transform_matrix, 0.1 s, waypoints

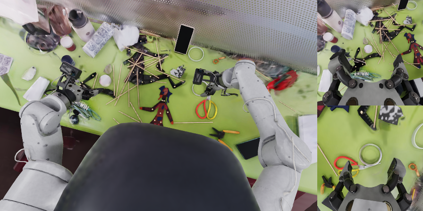R 505 -143 58, 0 42 -91, 100 -1 0, 110. L 349 353 210, 77 -18 -61, -25 -97 -2, 121. Camera 178 8 960, 18 5 -98, 25 -97 0
right matrix: 0.013 1.000 0.002 0.505 0.905 -0.013 0.425 -0.143 0.425 -0.003 -0.905 0.058; gripper: 0.110
left matrix: 0.583 -0.250 0.773 0.349 -0.170 -0.968 -0.184 0.353 0.794 -0.024 -0.607 0.210; gripper: 0.121

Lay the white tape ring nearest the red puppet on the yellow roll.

right matrix: 0.008 1.000 0.000 0.504 0.905 -0.008 0.425 -0.132 0.425 -0.003 -0.905 0.034
